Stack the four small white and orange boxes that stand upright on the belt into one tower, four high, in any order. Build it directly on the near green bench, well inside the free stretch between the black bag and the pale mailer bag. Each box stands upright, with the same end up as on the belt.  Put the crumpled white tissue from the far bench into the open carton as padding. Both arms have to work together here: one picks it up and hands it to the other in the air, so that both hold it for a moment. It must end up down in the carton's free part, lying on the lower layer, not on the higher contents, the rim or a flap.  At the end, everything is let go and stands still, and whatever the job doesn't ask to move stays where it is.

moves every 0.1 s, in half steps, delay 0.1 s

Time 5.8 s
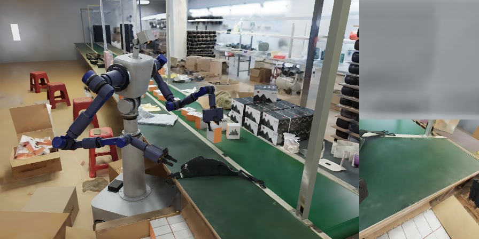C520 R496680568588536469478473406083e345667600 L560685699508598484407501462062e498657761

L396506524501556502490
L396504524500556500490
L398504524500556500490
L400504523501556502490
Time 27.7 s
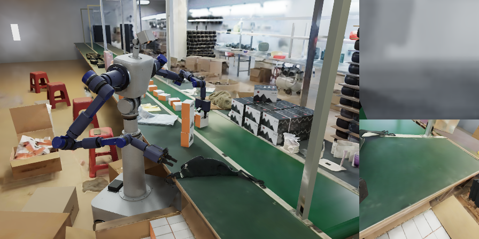C520 R496680568588536469478473406083e345667600 L549691798499600501436499577062e507617872

L487396458499492498490
L482398443499488498490
L479400435500488500490
L478400432500490500490e564516430
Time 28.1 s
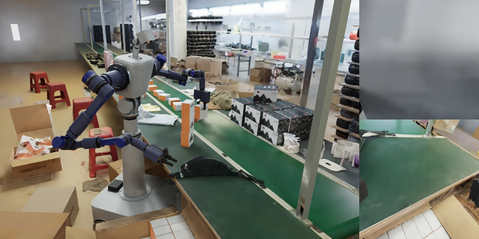C520 R496680568588536469478473406083e345667600 L545672789500600501430499571062e514616867

L476402428497490499490e568512418
L476404428497490499490
L476402428500490500490
L476400428500490500490
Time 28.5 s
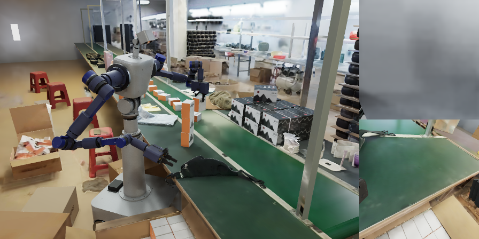C520 R496680568588536469478473406083e345667600 L540651774499600500423499564062e528616850

L475400430499488498490
L474400428499488498490e560416419
L477400430499490498490e552396426
L476400432499490498490
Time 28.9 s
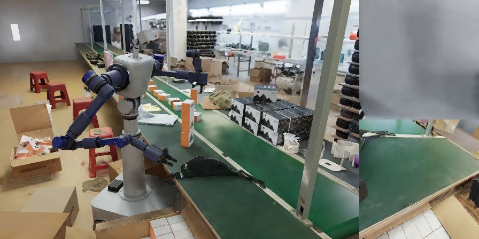C520 R496680568588536469478473406083e345667600 L534627757500600500416500555062e543601828

L474406427500488500490
L472410421500490500490
L468424410499490498490e512392419
L462438401499488498490e503392418
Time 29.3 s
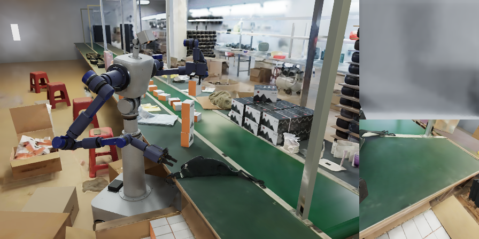C520 R496680568588536469478473406083e345667600 L528608740500600500411500546062e549582810

L460460395500488500490
L456480390500490500490
L460506400500492500490
L464526411500494500490
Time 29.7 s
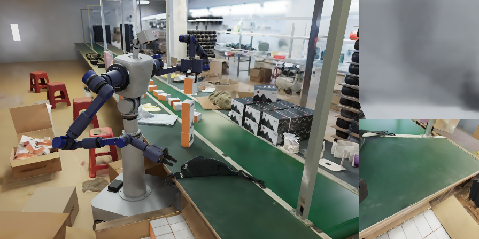C520 R496680568588536469478473406083e345667600 L520603720499600500408500539062e548569793

L478538444
L489544476
L497526492
L499506498
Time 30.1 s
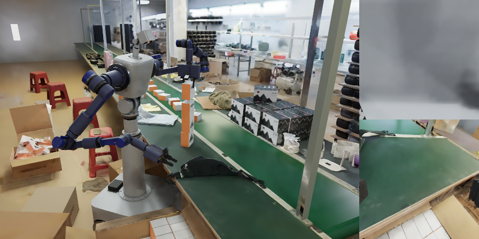C520 R496680568588536469478473406083e345667600 L516611710499600500407499537062e547570784

hold
hold
L500512500
L500524500
L500520500
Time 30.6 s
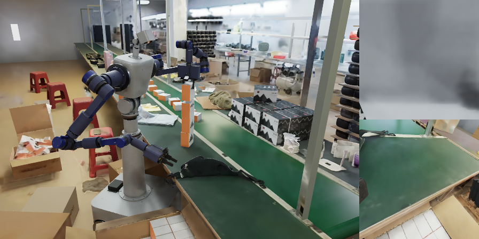C520 R496680568588536469478473406083e345667600 L516613710499600500407500537062e547572784

L500512500
L500508500500500500521
L500504500500500500521
L500502500500500500513
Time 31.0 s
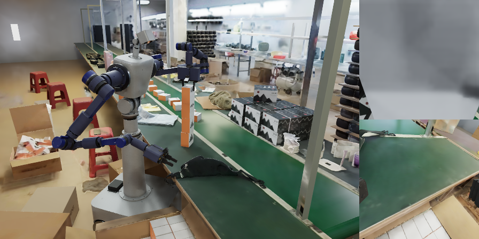C520 R496680568588536469478473406083e345667600 L516615710499600500407500537076e547573784

hold
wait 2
L500468500
L500436500500498500500
L507406513500482500500
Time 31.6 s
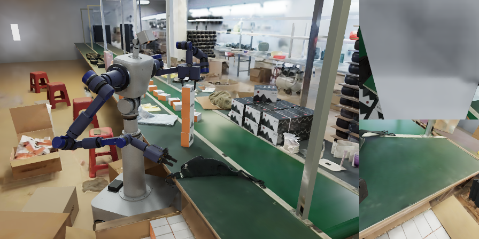C520 R496680568588536469478473406083e345667600 L517609709500600499407500536082e547569785

L511390524501470502500
L531426563501456502500
L553470600501442504500
L561500612500438506500
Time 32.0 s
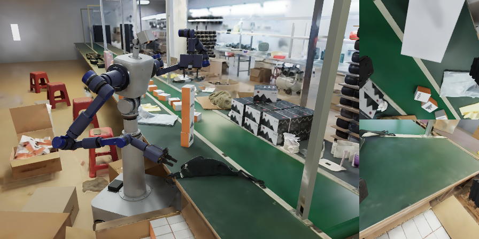C520 R496680568588536469478473406083e345667600 L523593722497600500400497503082e546562796

L560516614499438504500
L559530613499438504500
L559538611498436505500
L558546609498436505500
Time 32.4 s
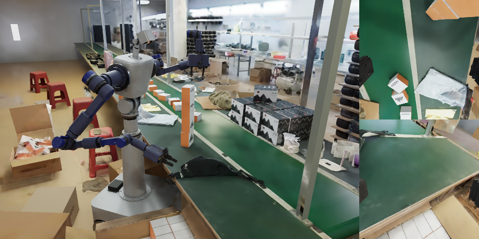C520 R496680568588536469478473406083e345667600 L535599747494600497410493457082e545569823

L556552608498438505500
L555556606495438504500
L555560606495436504500
L553562606497436503500
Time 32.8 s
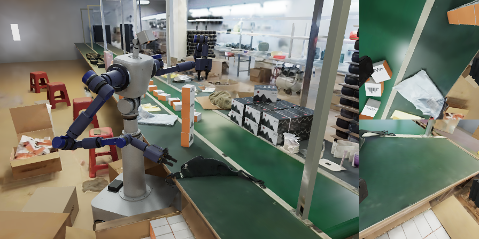C520 R496680568588536469478473406083e345667600 L546609766494599492436490424082e538579845

L552560604497436503500
L552560604495436504500
L552562604494436502500
L552562604496436501500
